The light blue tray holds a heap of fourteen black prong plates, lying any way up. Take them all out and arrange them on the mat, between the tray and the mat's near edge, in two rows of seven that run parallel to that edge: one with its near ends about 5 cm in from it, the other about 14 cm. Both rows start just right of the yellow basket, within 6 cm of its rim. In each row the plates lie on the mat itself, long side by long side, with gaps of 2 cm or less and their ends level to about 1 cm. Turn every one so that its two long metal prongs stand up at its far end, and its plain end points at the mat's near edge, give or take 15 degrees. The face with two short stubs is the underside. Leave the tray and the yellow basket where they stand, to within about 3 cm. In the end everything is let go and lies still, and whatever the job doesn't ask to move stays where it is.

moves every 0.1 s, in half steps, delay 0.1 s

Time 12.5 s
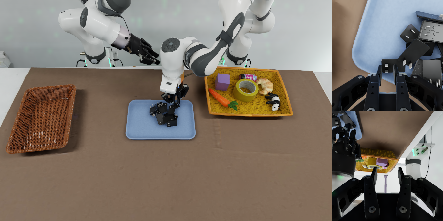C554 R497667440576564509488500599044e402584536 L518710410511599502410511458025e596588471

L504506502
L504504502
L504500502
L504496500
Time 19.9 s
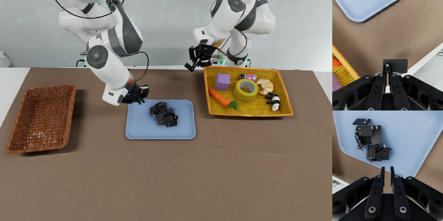C554 R480685393530592527409536478014e413582477 L538684446469595506421471554006e610587545

R584528483516474478500 L530516529472548486495
R584528485514474478500 L528522520472548486495
R584530487514474476500 L524528512472548486495
R582534491514474476500 L522532506472548486495
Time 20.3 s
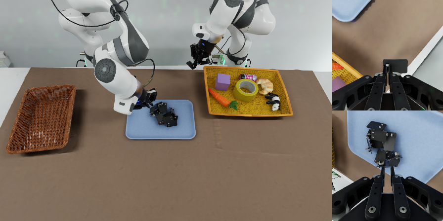C554 R489688390534588533416544468014e415587467 L541687451474596503437481575006e615590550

R580536495514474476500 L518534502474550486495
R578540499514474476500 L516534500474550484495
R578542501514476476500 L514536498474550484495e504502502
R570544507514480478500 L510538496476550484495e500498496
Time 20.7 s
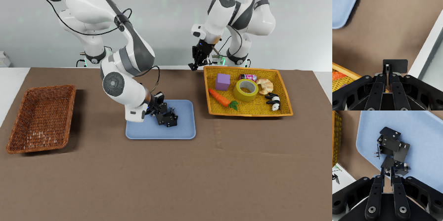C554 R498691389537584540425552458014e416592459 L542692453479598499457492590006e618590550

R562544513514482482500 L508538494476552482495
R552544517512486484500 L506538494478550482495
R546542521512488486500 L502538494480550482495
R536532519510492488500 L498542494486542486495
